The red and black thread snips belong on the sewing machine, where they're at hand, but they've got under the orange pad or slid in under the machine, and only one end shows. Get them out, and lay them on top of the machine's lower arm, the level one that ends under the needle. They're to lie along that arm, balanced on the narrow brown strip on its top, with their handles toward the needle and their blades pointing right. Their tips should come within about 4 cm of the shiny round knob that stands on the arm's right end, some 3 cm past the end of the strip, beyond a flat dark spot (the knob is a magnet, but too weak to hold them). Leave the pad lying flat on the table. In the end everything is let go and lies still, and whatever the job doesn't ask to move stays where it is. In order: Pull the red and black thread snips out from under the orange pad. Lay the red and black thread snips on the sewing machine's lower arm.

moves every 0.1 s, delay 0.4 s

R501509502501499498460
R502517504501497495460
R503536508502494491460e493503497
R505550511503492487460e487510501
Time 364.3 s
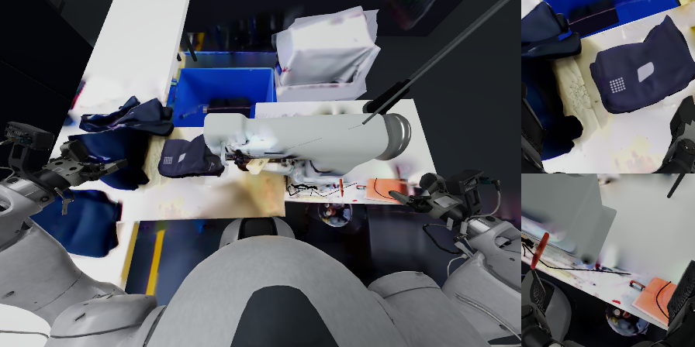C577 R616618272467558575592500540121e604621164 L389613290526556578595500468121e399621181

R504562510501490486463
R504561514503490486479
R506565509500486486493
R509569506498481484500e537468502
R514570502493475483500e548466518
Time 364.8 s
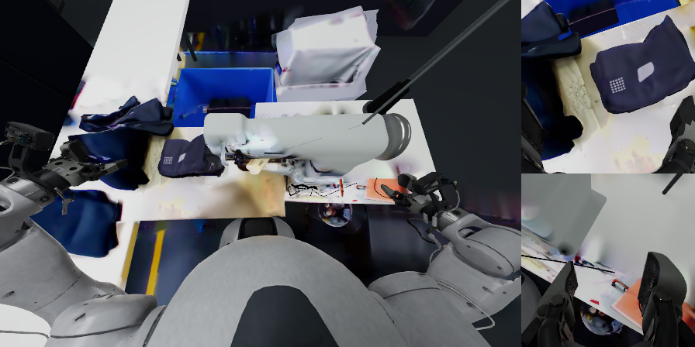C577 R619634276471561574585481548055e603622165 L389613290526556578595500468121e399621181

R517569499490471483500e555462532
R519555496488471484500e556454541
R517541493487473485500
R514528491487474486500
R512521489486476487500e530455546
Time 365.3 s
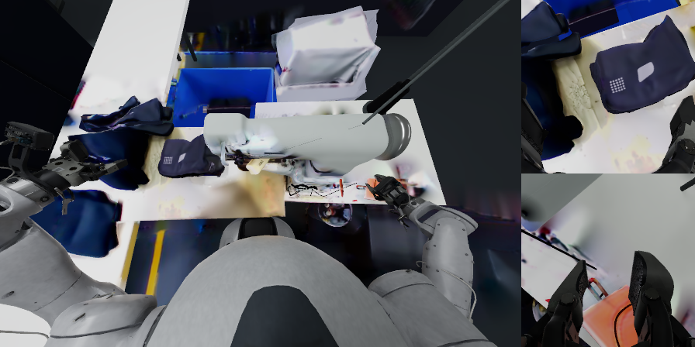C577 R624663281468568566560461570041e614611167 L389613290526556578595500468121e399621181

R509512492490482490500e520464536
R505509493493487493500
R503505496496495497500
R501502499
R501502499
